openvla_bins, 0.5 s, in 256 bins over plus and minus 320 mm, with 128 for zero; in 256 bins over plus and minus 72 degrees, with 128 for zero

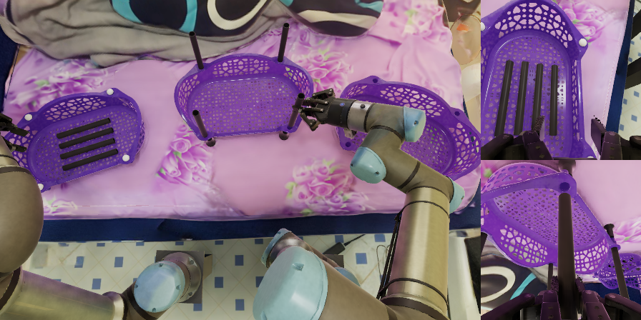R 171 -161 846, -70 -27 67, -52 83 -21, 20. L -651 -56 859, 47 30 83, 30 83 -47, 57. Camera 1034, -3 -27 -96

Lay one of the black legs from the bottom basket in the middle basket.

160 116 118 111 162 115 0 128 128 128 128 128 128 164
